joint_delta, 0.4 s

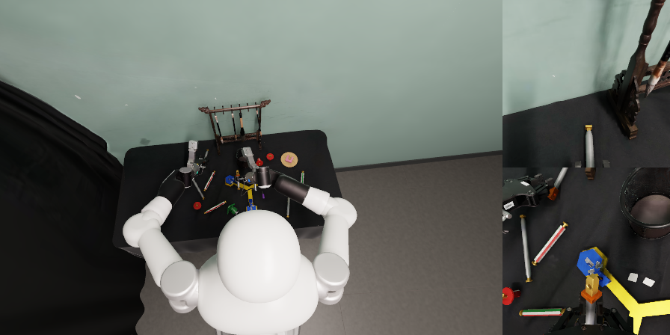R joints 65 23 -75 -86 125 33 -48, 499 64 120, 36 47 -81, 26 -88 -40, 12. L joints -69 38 97 -56 -92 12 5, 671 268 50, 75 -18 -63, -22 -97 1, 27. Camera 0 -2 1267, 44 0 -90, -5 -100 -2

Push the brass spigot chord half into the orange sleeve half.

R500500500500500500500488 L504476501542502497484501
